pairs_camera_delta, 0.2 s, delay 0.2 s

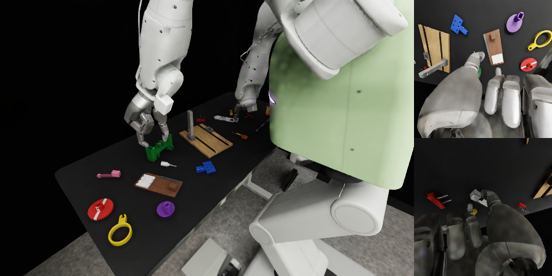R 175 -121 1101, -1 80 60, -35 56 -75, 39, tips -48 -73 198, -47 -122 200, -24 -79 96, -4 -83 91, 16 -88 80. L -167 11 622, 28 90 32, -96 30 0, 48, tips -48 67 199, -48 126 200, -25 76 99, -5 79 94, 14 82 85. Camera 564, 0 -82 -57

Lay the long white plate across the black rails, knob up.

R: position x=+0 y=+10 z=+6 rotation rx=-0.1 ry=+0.0 rz=-0.1 grip=-1 | L: position x=+0 y=+0 z=+0 grip=-1 index index_x=+0 index_y=+0 index_z=+0
